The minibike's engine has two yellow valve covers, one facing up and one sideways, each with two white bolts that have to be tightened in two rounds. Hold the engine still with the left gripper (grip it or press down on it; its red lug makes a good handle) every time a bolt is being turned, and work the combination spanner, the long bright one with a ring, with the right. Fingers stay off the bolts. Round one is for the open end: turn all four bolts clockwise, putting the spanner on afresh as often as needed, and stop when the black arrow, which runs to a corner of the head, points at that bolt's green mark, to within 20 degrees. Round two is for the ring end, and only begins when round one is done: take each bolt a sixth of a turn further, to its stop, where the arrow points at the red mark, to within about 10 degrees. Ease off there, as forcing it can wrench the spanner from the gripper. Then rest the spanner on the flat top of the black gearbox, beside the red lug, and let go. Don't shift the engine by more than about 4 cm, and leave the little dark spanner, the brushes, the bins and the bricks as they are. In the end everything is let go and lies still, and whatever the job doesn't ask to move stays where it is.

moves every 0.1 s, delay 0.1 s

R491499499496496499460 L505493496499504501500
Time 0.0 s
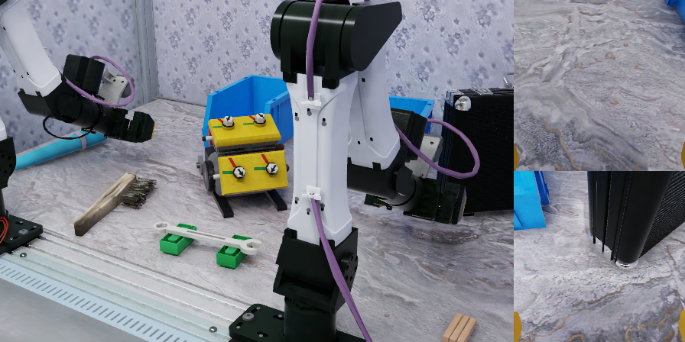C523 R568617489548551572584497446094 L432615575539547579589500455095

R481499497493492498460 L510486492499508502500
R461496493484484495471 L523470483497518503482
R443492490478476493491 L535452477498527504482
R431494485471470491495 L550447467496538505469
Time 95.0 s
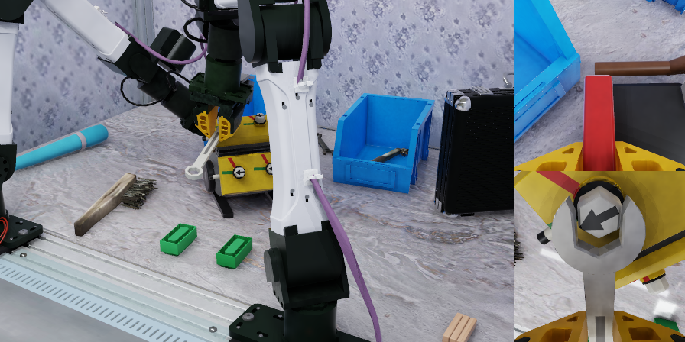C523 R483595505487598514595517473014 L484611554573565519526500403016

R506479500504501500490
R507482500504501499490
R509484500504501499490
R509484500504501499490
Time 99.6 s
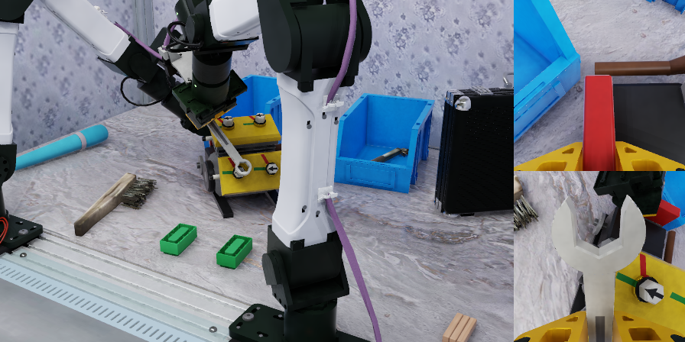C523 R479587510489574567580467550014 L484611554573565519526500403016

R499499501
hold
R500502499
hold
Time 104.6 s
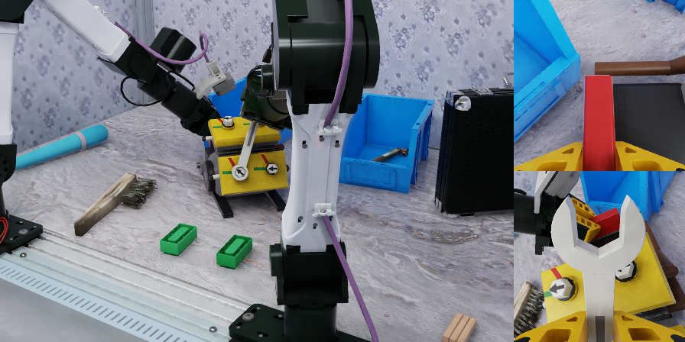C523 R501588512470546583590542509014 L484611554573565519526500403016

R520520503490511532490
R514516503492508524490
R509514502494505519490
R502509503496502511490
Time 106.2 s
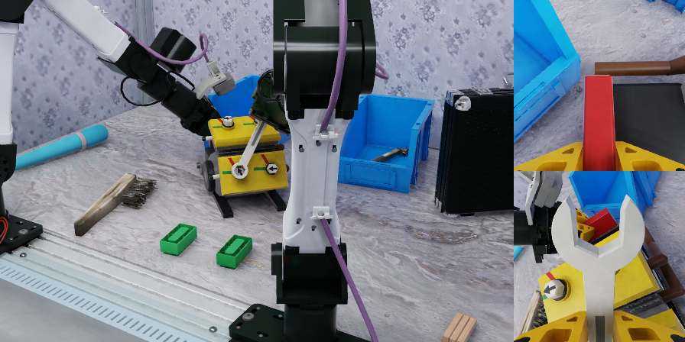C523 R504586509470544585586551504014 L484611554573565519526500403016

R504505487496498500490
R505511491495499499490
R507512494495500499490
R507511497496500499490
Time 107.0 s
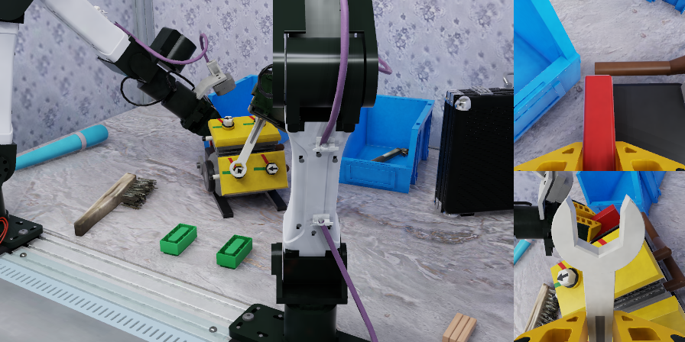C523 R504585506469545584586551505014 L484611554573565519526500403016

R502506499
R500505499
R500503500
R500503500
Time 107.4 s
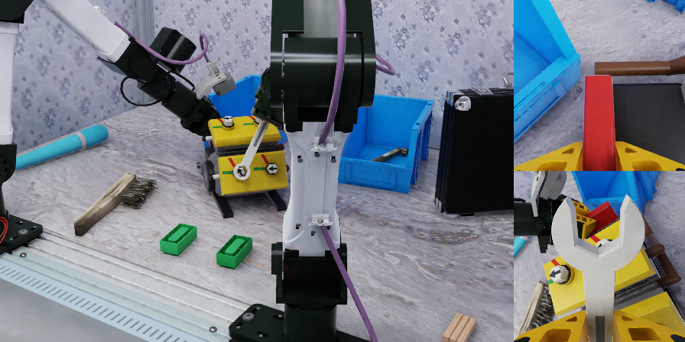C523 R505586506469546583586551505014 L484611554573565519526500403016

R500502501
R500502501
R500502501
R500502501
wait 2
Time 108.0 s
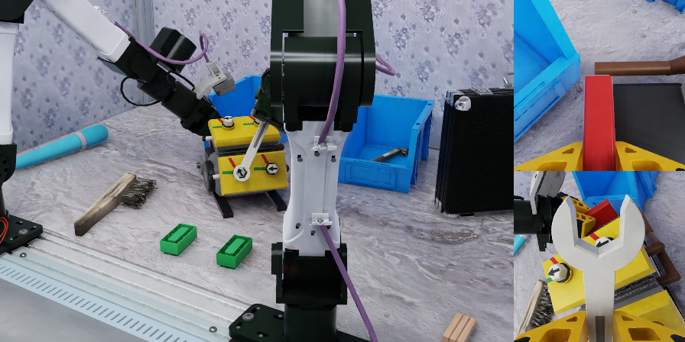C523 R505586505468547583586551504014 L484611554573565519526500403016

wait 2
R496499502500497493490
R492499503500494485490
R485497507501486467490
R479490513502479453490
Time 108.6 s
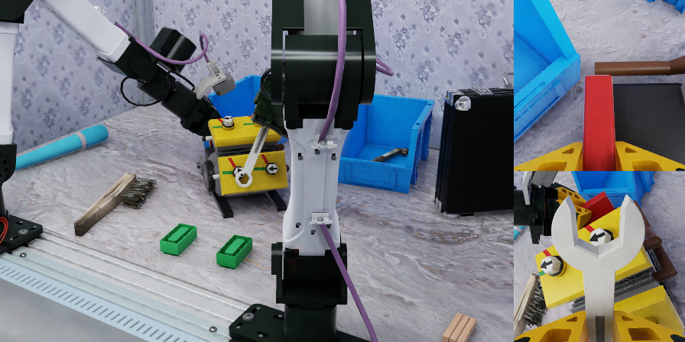C523 R504589505469551580589545506014 L484611554573565519526500403016

R477484517504473442490
R480486517503470437490
R487494514500474443490
R493500512498478451490
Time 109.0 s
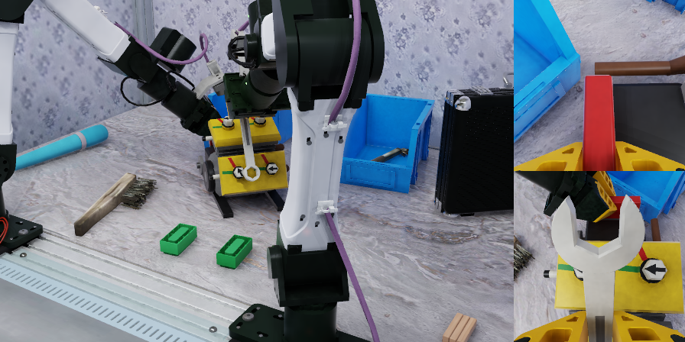C523 R493585511474563573594498535014 L484611554573565519526500403016

R501502509498487466490
R504500507499493478490
R504496504501497487490
R502491504502499492490
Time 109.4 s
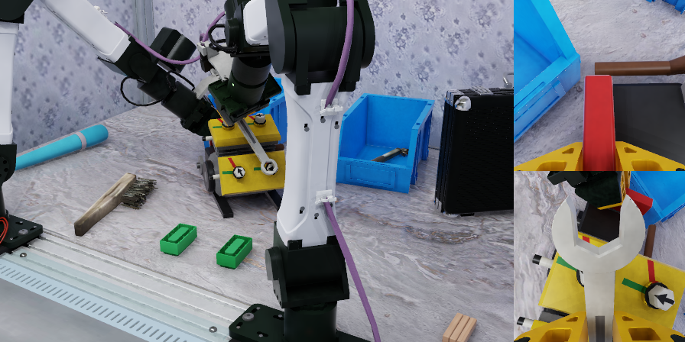C523 R491589513484572568582472550014 L484611554573565519526500403016

R500488504503499495490
R499488504502500496490
R499488504502500497490
R499488504502500497490
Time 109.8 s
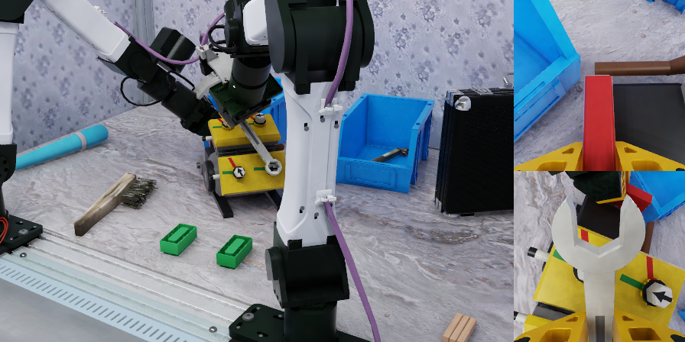C523 R492589513485573567580469551014 L484611554573565519526500403016

R499489504503500498490
R500495502
hold
hold
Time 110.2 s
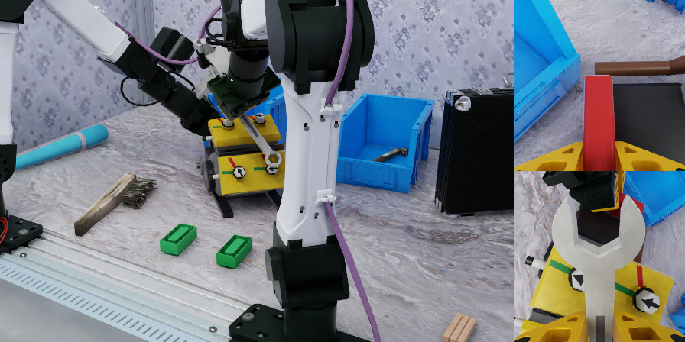C523 R492586514487571569580466550014 L484611554573565519526500403016

hold
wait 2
R500504502499500500490
R502508503497501500490
R501513504496501500490
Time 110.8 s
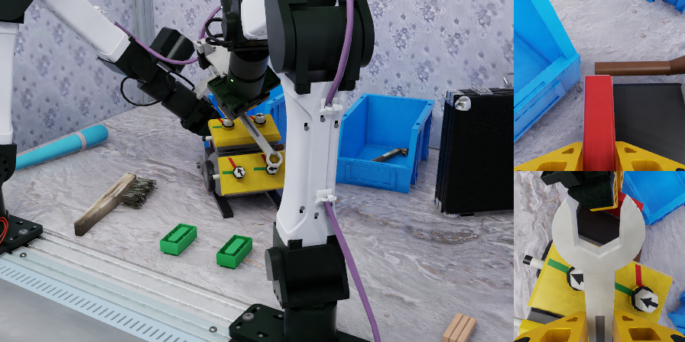C523 R492586514487572569580466550014 L484611554573565519526500403016

R501516504495501500490
R502517503495500499490
R502517502495500499490
R502509500500500501490
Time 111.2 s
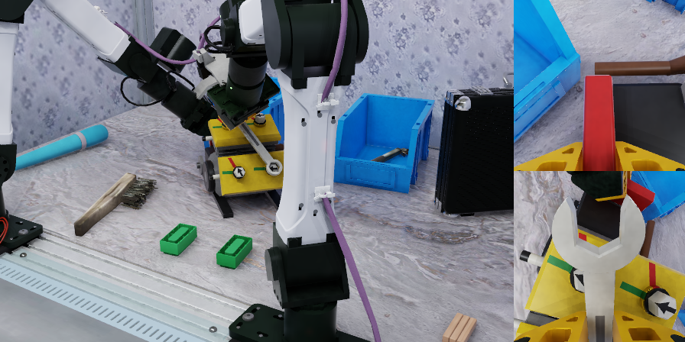C523 R492591515488575565579468552014 L484611554573565519526500403016

R503505498503501501490
R504501494508501503490
R505497491513500504490
R506494488517501505490
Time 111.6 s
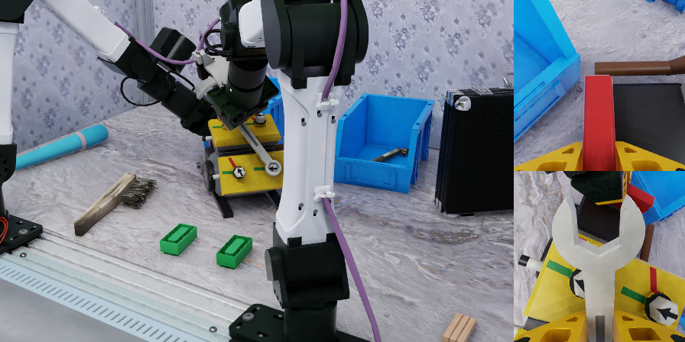C523 R491591515487572568579466551014 L484611554573565519526500403016

R505493489518501505490
R504494492516501505490
R504495495513501505490
R504497498509501504490
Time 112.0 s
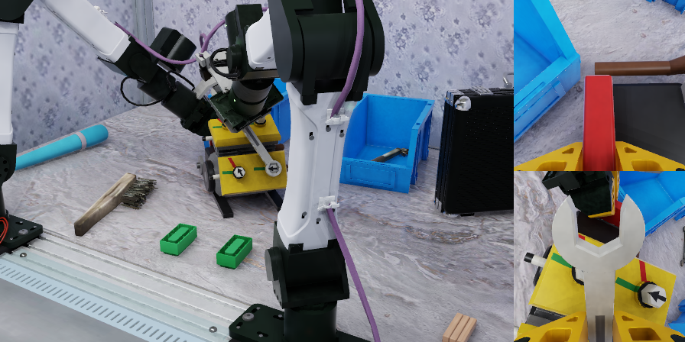C523 R492589512484560579581462545014 L484611554573565519526500403016

R503498499506501503490
R503498498504501502490
R502498498504500502490
R503498498504501502490
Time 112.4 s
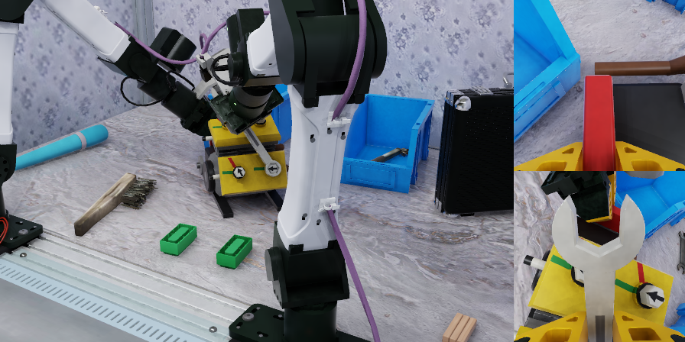C523 R492589512484557581581461544014 L484611554573565519526500403016

R502498498503500502490
hold
hold
hold
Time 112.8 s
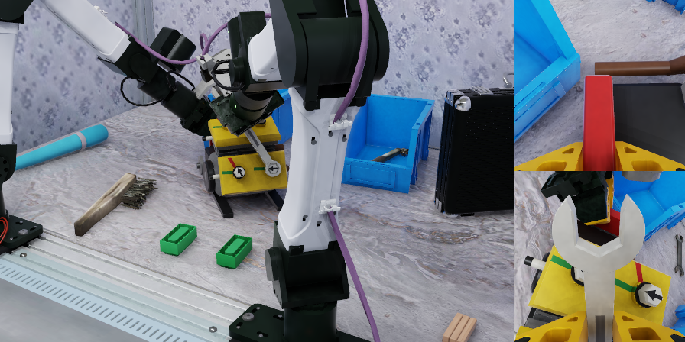C523 R492588512484554582581460543014 L484611554573565519526500403016

hold
hold
R504498501499502504490
R506497502499503508490
R514494504498507517490
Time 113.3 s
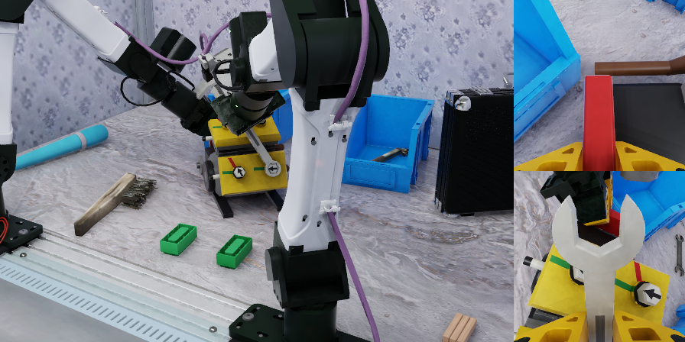C523 R493588512483554582582462542014 L484611554573565519526500403016

R520493506497510524490
R527493507495513532490
R532495508494515538490
R536499509492517541490
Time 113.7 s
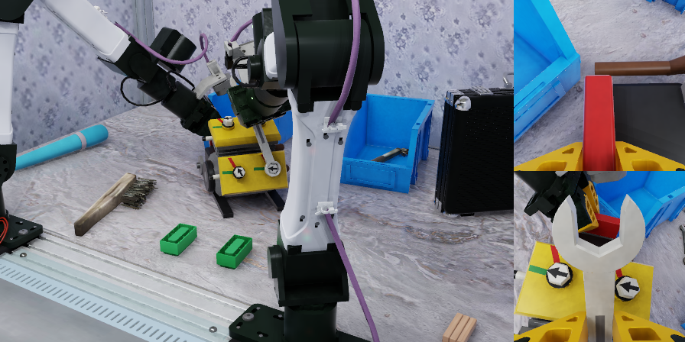C523 R499586513477551583592484535014 L484611554573565519526500403016

R537503509490518543490
R536509509488517543490
R535513509487517543490
R532517507487515542490
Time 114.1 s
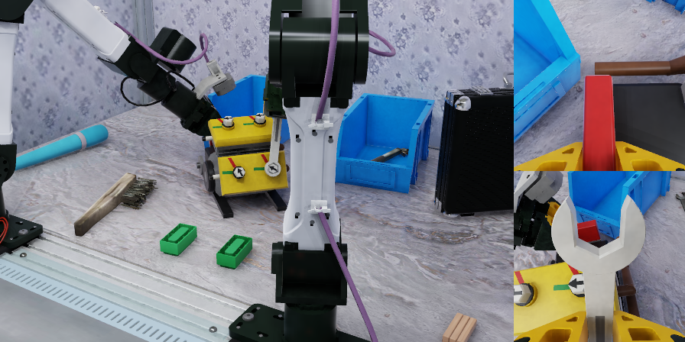C523 R511586515472547584595526518014 L484611554573565519526500403016

R529519506487515540490
R523519504489512534490
R518517503491510528490
R511513503494507521490
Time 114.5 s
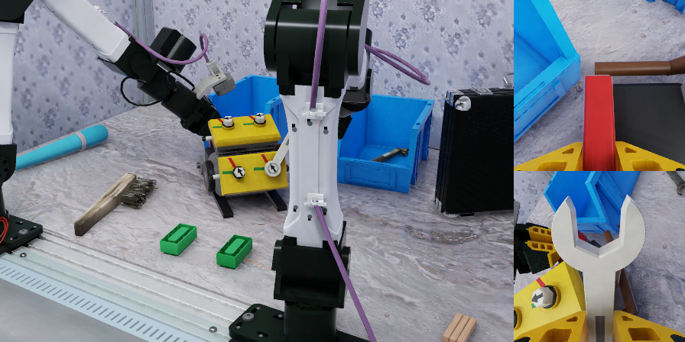C523 R520590516468545583581558499014 L484611554573565519526500403016

R507511503495505516490
R500506503497501508490
R496504503498500504490
R491500503500497497490
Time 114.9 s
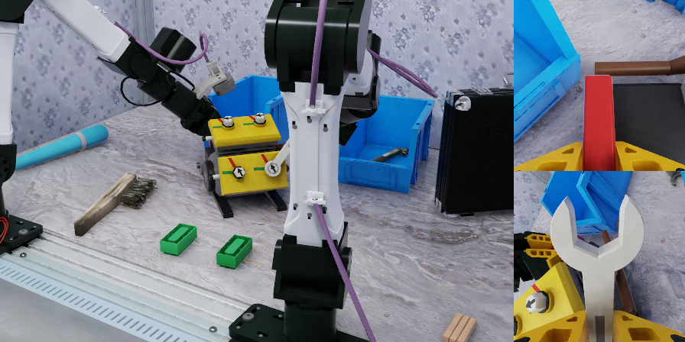C523 R522592516468544584576565496014 L484611554573565519526500403016

R486496503502495490490
R484493503503493486490
R482491502504492482490
R487493500502494486490
R493494498501496490490
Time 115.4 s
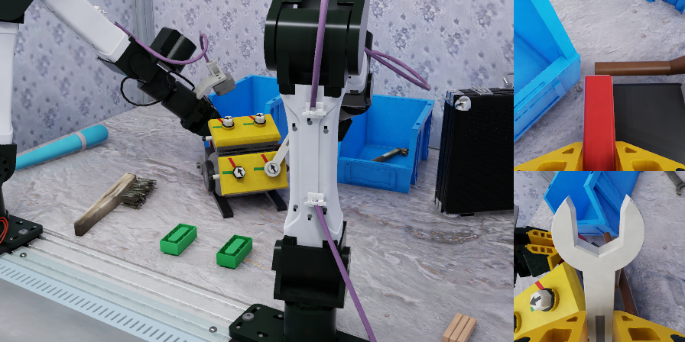C523 R519590516469544584583556501014 L484611554573565519526500403016

R497495494499497494490
R499494490499498496490
R500493486498498497490
R500493484499498498490
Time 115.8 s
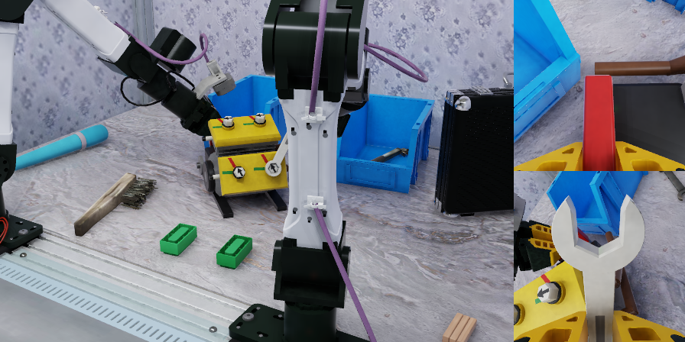C523 R519588514470545584585552503014 L484611554573565519526500403016

R501496485498498498490
R500502486497497499490
R496508490495496500490
R494510492495496500490
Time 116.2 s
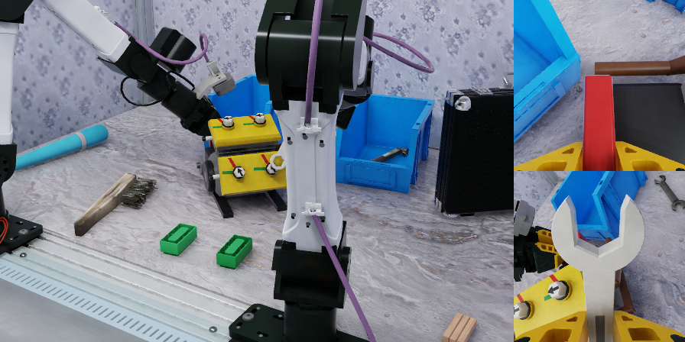C523 R520584511472543586586550503014 L484611554573565519526500403016

R494509494496496500490
R494507494496496500490
R494507495497496500490
R494506495497496500490
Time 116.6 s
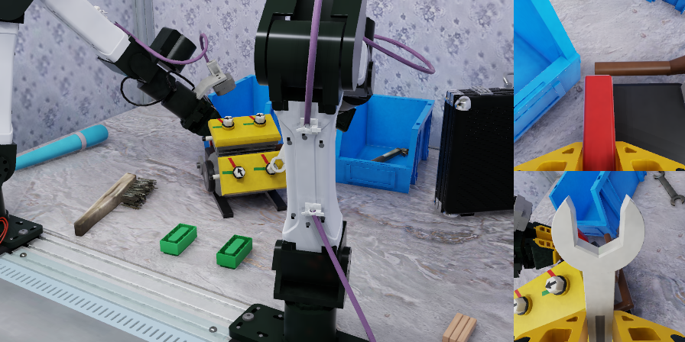C523 R520585511471544585586550503014 L484611554573565519526500403016

R495504496498497500490
R496503497
R498502498
R499500499
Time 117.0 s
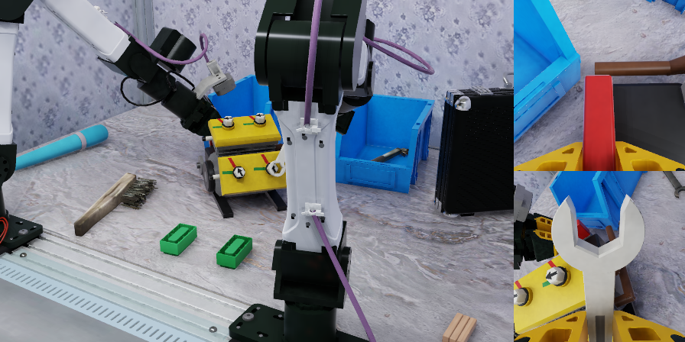C523 R519586510469546583586550504014 L484611554573565519526500403016

R499500500
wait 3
R502499496499501501490
R503499492498502502490
R510505482489509508490
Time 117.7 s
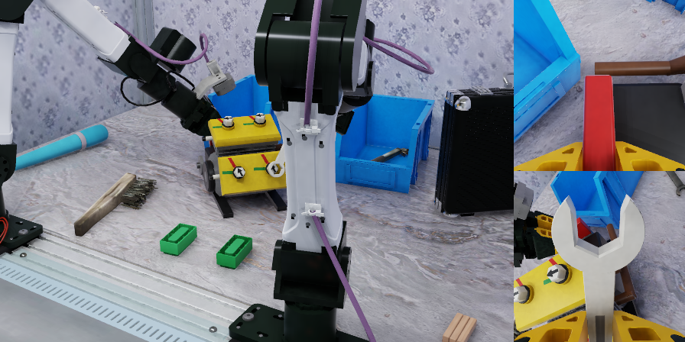C523 R519586509469546583586550504014 L484611554573565519526500403016

R516511474481515514490
R524524467468526523490
R528533464459534529490
R532536463454542531490
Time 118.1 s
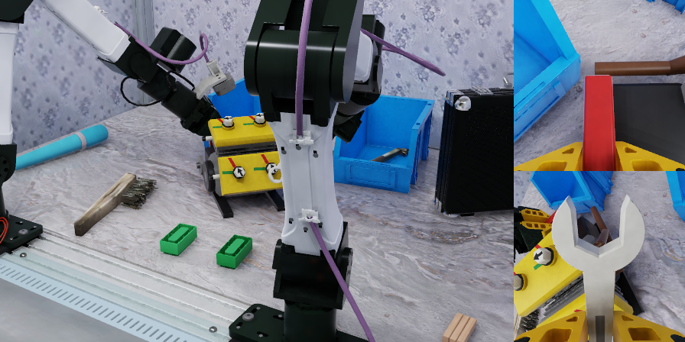C523 R523590501473557578578560483014 L484611554573565519526500403016

R533535463453547531490
R534541461451552529490
R533545457449555528490
R532545454449557524490
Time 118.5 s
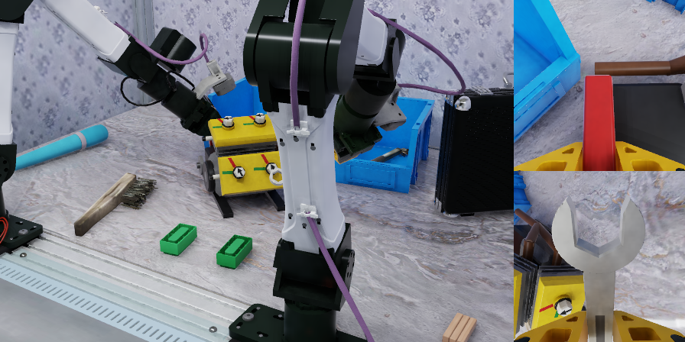C523 R532598491482579559542560432014 L484611554573565519526500403016

R532542452450559521490
R530540453453557516490
R527540454456554512490
R520539462465542508490
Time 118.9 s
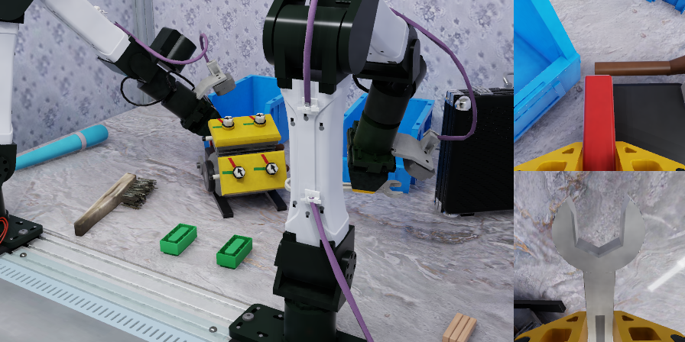C523 R541610481487595529487528405014 L484611554573565519526500403016

R513539469472531505490
R507534477480519502490
R504534481485512501490
R502531483488507501490
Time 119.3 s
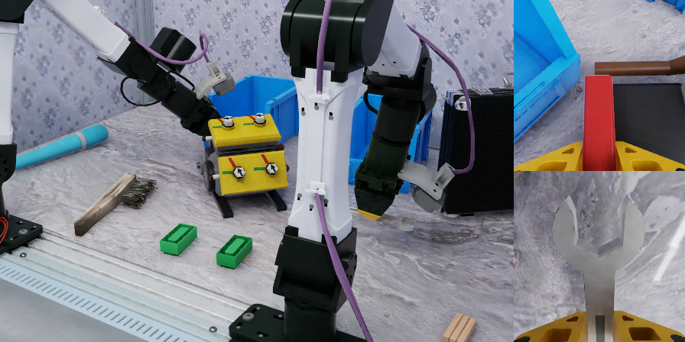C523 R544619476487598514461508408014 L484611554573565519526500403016

R502530485490505500490
R503526487491504500490
R503524487491504500490
R502522487491504500490
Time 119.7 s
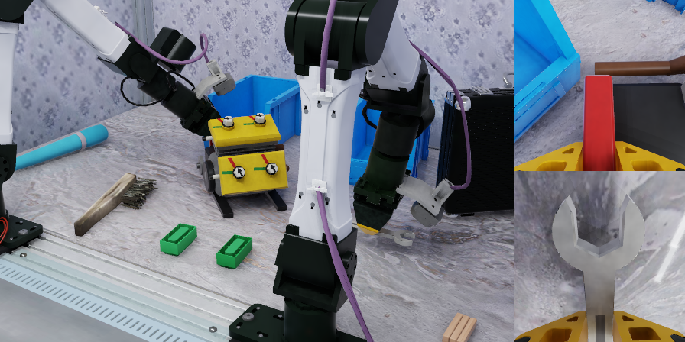C523 R544625476488598513459507409014 L484611554573565519526500403016

R502520486491504500490
R501517485490504501490
R501515485490503501490
R501514485490503501533
